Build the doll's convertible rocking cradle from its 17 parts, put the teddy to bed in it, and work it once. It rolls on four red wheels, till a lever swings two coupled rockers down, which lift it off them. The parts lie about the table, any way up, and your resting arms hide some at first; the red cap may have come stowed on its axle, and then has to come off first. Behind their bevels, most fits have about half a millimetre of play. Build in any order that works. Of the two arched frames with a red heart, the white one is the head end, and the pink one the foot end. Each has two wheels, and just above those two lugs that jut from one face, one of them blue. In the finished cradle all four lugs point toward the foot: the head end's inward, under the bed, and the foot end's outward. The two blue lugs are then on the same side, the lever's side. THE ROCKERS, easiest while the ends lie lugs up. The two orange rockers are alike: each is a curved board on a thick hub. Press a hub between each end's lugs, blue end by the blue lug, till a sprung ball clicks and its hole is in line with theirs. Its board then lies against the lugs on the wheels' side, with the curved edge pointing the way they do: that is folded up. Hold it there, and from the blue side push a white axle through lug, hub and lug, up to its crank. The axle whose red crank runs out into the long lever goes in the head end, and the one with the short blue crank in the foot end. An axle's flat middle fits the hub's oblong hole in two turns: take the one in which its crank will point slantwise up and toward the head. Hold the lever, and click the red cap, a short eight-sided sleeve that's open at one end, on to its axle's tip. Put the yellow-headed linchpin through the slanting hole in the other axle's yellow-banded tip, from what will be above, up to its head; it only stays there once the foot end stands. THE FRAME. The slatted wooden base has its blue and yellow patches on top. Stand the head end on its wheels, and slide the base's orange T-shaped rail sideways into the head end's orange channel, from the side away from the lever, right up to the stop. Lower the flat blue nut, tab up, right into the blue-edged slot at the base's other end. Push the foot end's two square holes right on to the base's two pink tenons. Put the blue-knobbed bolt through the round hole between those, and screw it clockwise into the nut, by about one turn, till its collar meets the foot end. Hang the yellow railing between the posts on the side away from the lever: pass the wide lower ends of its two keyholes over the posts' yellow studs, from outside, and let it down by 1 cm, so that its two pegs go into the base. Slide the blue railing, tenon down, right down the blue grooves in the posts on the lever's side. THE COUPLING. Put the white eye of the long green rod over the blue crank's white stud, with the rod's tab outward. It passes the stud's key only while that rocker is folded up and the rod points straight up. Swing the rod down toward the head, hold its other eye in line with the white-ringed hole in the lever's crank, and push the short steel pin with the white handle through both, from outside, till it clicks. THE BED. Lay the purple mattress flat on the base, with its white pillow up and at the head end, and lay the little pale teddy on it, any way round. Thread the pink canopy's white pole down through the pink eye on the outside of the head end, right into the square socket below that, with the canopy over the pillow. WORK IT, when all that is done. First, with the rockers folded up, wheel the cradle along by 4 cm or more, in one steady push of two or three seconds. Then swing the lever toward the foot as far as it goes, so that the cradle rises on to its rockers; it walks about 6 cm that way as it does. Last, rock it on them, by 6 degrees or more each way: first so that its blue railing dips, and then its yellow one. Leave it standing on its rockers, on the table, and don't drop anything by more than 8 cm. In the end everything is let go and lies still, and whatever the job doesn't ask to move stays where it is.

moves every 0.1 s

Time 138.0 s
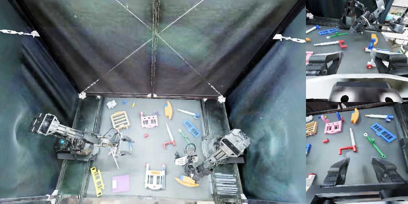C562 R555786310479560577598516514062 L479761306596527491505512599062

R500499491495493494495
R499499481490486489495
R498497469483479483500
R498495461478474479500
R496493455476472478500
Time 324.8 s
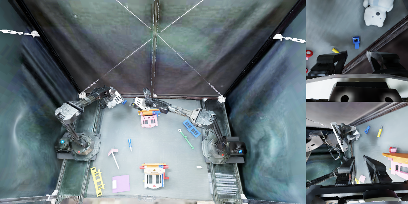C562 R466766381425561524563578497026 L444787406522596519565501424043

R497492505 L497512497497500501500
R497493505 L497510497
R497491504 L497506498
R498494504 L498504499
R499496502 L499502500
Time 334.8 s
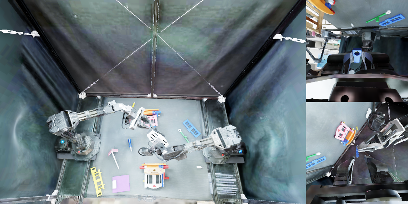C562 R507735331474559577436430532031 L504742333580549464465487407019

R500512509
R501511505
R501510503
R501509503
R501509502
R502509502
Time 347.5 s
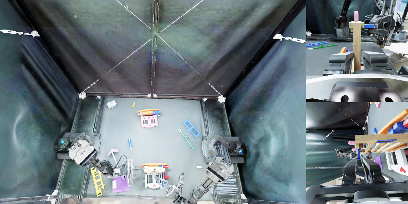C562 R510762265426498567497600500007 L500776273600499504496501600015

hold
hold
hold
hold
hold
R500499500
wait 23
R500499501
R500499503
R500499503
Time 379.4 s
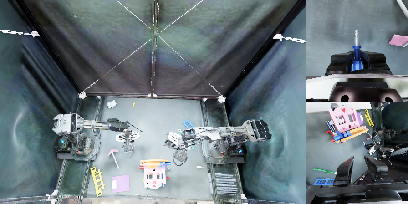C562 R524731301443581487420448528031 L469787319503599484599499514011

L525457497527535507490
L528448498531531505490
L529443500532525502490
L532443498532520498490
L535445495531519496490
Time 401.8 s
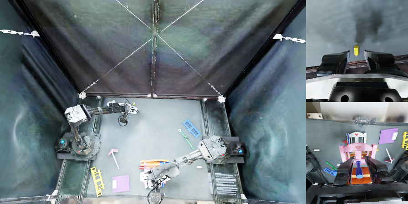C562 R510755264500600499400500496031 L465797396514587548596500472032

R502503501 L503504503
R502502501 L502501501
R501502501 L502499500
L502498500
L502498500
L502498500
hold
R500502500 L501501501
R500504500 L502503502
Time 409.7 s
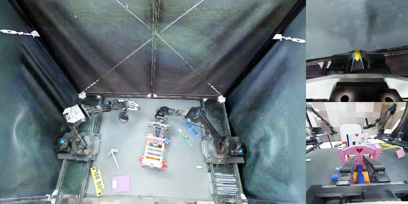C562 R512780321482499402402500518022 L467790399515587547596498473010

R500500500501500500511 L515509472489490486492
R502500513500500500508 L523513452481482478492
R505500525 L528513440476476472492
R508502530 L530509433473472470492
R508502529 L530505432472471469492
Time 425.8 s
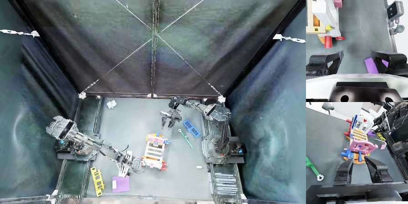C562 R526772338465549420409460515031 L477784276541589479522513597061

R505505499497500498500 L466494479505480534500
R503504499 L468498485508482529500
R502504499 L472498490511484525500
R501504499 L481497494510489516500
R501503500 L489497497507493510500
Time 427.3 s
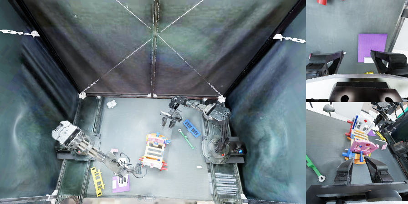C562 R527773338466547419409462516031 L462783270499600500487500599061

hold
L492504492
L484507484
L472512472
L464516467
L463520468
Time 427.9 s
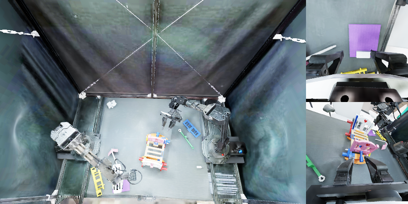C562 R527773338466547419409462516031 L455785262500600499485501599061

L465523472
L476529484
L486533494
L494529501
L496522503
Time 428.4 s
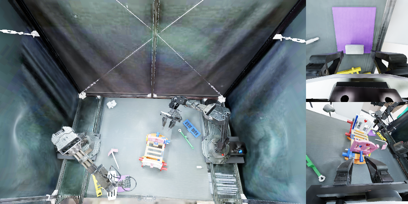C562 R527773338466547419409462516031 L447796253500600499487501599061

L496514503
L496509504
L495507504
L495505504
L495504504
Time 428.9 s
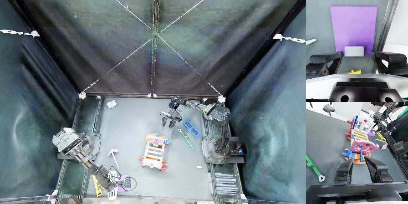C562 R527773338466547419409462516031 L447799253500600499487501599061

L495504504
L495504504
L497503503
L498501501
hold
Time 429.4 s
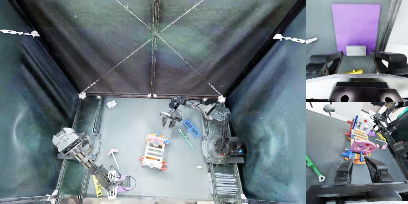C562 R527773338466547419409462516031 L446799254500600500486500599061

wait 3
L500503500
L500506500
L500508500
L500507500
L500504500
hold
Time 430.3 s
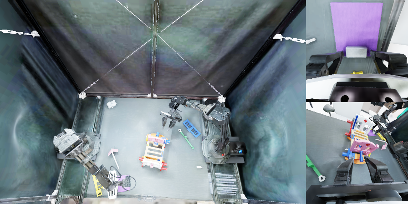C562 R528773338466547419409462516031 L446802254500600500486500599061

hold
hold
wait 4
L500500500500500500460
L500500500500500500460
L500500500500500500460
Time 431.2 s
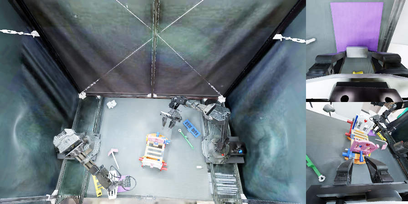C562 R528773338466547419409462516031 L446802254499600500486500599047

L500500500500500500460
L500500500500500500460
L500500500500500500460
L500489500
L500479500
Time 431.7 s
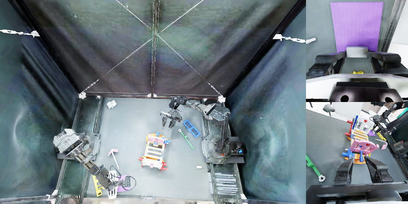C562 R528773338466547419409462516031 L445801255499600501486499599047

L501461499
L505446495
L505435495
L505430496
L510433499498496498490
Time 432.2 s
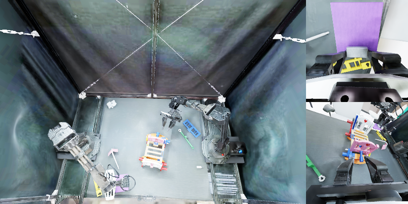C562 R528773338466547419409462516031 L446779254498600501486498599047

L516437501498492498490
L532448504498485498490
L545455506498479499490
L557465512498473499490
L562471516499471499490
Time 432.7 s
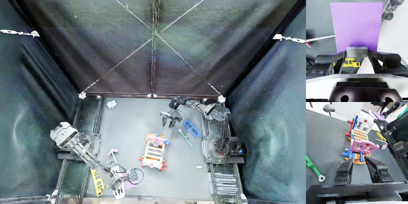C562 R528773338466547419409462516031 L462761256499600500460500591047

L563475522499471499490
L562476526499471499490
L560477532499470499490
L557478535499470499490
L553479541499471499490
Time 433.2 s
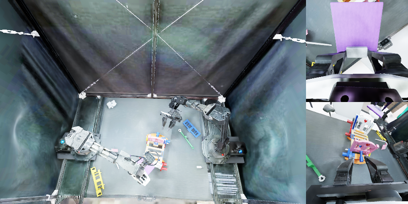C562 R528773338466547419409462516031 L485754267499600500426499567047

L551480545499471499490
L546483549499471499490
L542485552499472498490
L534496547499476498490
L528506540499480498490
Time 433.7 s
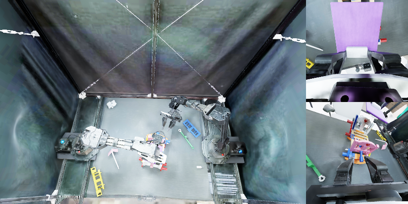C562 R528773338466547419409462516031 L505752288498600499404499528047

L520524525499487498490
L514538513499493498490
L506549506499497498490
L499553503
L498540504
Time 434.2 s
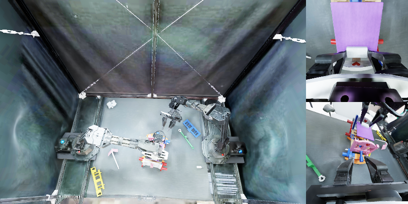C562 R528773338466547419409462516031 L509771293498600499402499520047

L499523504
L501509504
L501503503
L501498503
L501495503
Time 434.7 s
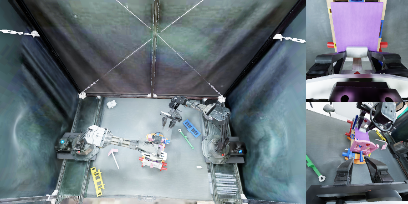C562 R528773338466547419409462516031 L508780293499600498402500519047

L501494503
L501494503
L501494503
L501493503
L501494503
L501494503
L501494501
L500494500
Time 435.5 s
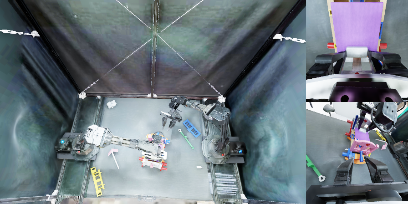C562 R528773338466547419409462516031 L508779293500600498402500519047

L501496500
hold
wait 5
L501505500501500500490
L501512501502500501490
L500517500
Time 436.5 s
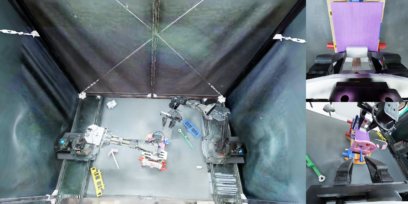C562 R528773338466547419409462516031 L509778294501600499402501519047

L499521499
L497521498
L496519499
L496516498
L496514498
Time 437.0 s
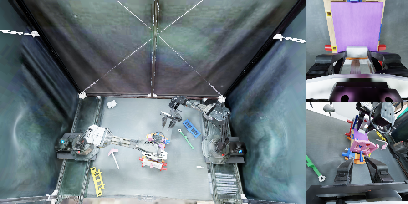C562 R528773338466547419409462516031 L509781294502600499402502519047

L496514498501501503490
L496514498501501503490
L495513498501501503490
L497509499
L498506499
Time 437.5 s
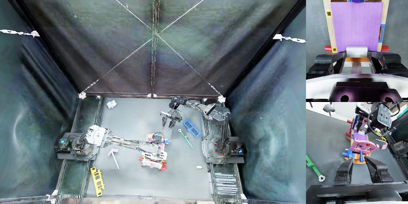C562 R528773338466547419409462516031 L509784294500600500402500519047

L499503499
L499502499
hold
hold
hold
L500499500500500500516
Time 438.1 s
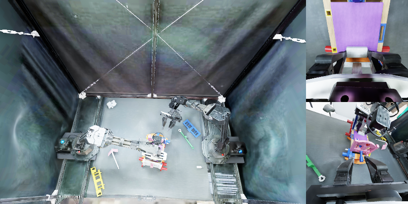C562 R528773338466547419409462516031 L508784294499600500402499519047

L500499500500500500516
L500500500500500500514
hold
hold
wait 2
L500487500
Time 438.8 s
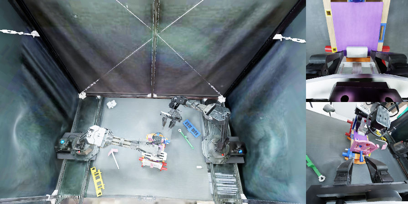C562 R528773338466547419409462516031 L508784294499600500402499519061

L500474500
L501466499
L502463499
L503471499
L503479500499500497500
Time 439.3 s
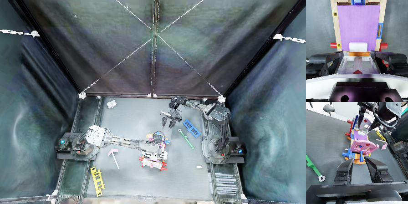C562 R528773338466547419409462516031 L508777294497600501402497519061

L503486499499500497500
L503487499499500497500
L503488499
L503488499499500497500
L502490499
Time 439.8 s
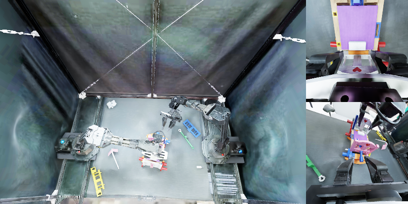C562 R528773338466547419409462516031 L508774294499600500402499519061

L501495500
L501497500
hold
hold
hold
hold
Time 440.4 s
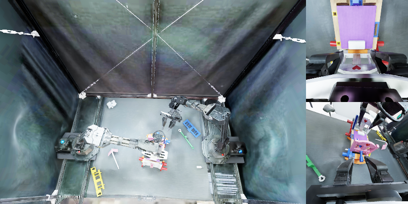C562 R528773338466547419409462516031 L509773294499600500402499519061

L497487498500508500465
L494473496499516499465
L487464492499529499478
L481462489499538498495
L475477485500548499500
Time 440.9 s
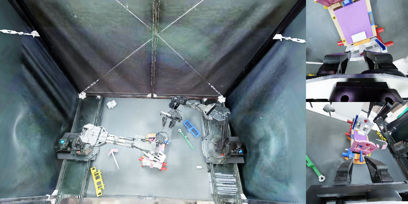C562 R528773338466547419409462516031 L504761291501600498417502556027

L471491484500553499500
L467506484501556501500
L466511486502556500500
L465514487502557500500
L464514489502557500500
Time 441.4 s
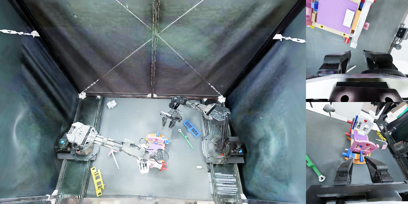C562 R528773338466547419409462516031 L490760284501600498493502600027

L464516491502557500500
L463517493502557501500
L463519494502557501500
L463520495502557501500
L463521496502557501500
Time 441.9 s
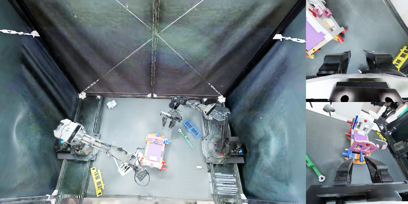C562 R528773338466547419409462516031 L476764281501600499570500572027

L462522497502557501500
L461523499502557501500
L461524499502557501500
L460526501502557502500
L460527502502557502500
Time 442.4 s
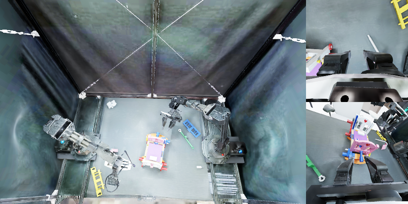C562 R528773338466547419409462516031 L460770280503600499599497486027

L459528503502556502500
L458529504503556502500
L462528505503549502500
L467526506503543503500
L475522505503529504500
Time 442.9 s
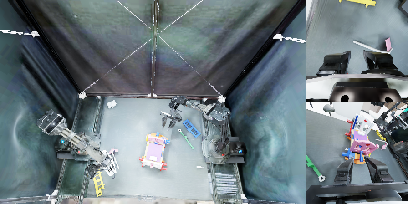C562 R528773338466547419409462516031 L444778282504600498552496415027

L481519505502519504500
L487515503502509504500
L491513503502504504500
L493512502502501504500
L494512502502500504500
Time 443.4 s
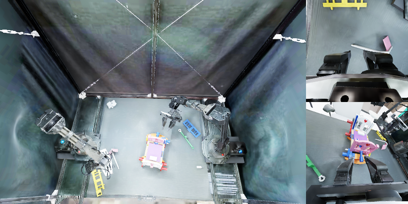C562 R528773338466547419409462516031 L442779282504600498541496409027

L494512503502500504500
L494512503502500505500
L496509502502500504500
L497506501
L498504501
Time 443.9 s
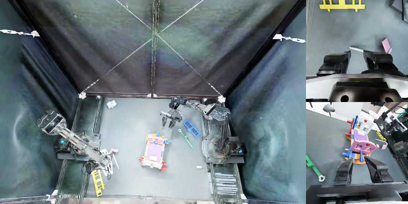C562 R528773338466547419409462516031 L441781283501600499541499409027

L499502501
hold
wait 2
L490504490
L480508480
L467513466
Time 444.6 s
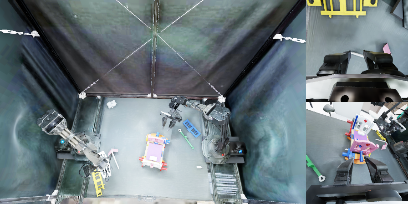C562 R528773338466547419409462516031 L436783278500600500542500409027

L460516460
L456518457
L455518457
L466525468
L478530478
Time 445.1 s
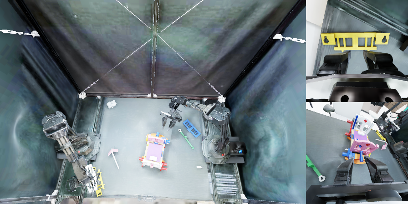C562 R528773338466547419409462516031 L418792262500600500540500408027

L492528490
L497523496
L500515499
L501508499
L500503500
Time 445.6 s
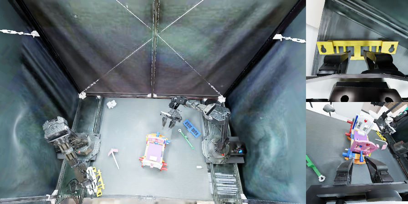C562 R528773338466547419409462516031 L417800260501600500540500409027

hold
hold
hold
hold
hold
hold
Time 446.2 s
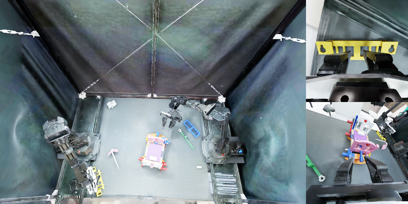C562 R528773338466547419409462516031 L417800260501600500541500409027

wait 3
L500503500
L501505499
L501506499
L500507501
L500509501
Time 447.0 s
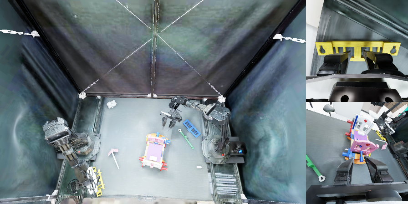C562 R528773338466547419409462516031 L417802260501600500541499409027

L500507501
L500504500
L500502500
hold
hold
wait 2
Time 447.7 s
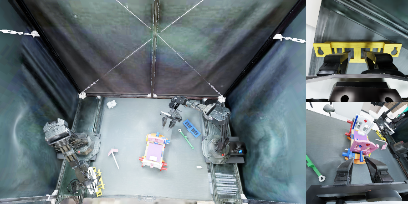C562 R528773338466547419409462516031 L417803260501600500541500409027

hold
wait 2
L500500500499500500473
L500500500499500500473
L500500501500500501486
L500500501500500501486
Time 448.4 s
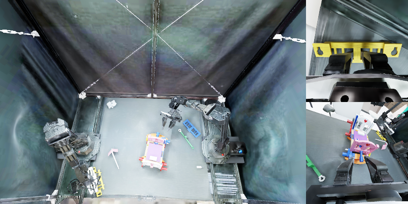C562 R528773338466547419409462516031 L417804260501600500541499409015

L500500500500500500486
L500489500
L500478501
L508469499497493498490
L518465495494486496490
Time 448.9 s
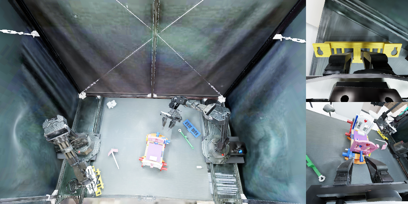C562 R528773338466547419409462516031 L417797261501600499545499411015

L537473495488471492490
L552482496483459488490
L561485498479453487490
L561487503477453487490
L559485508475453489490
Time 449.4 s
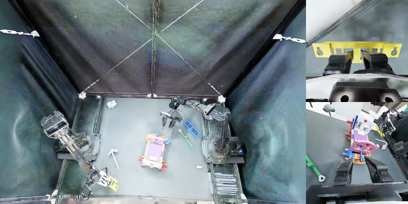C562 R528773338466547419409462516031 L439791260523595481587471460015

L559482511473454489490
L559477515472458488490
L559473519471462487490
L558467524474472483490
L557463529477479480490
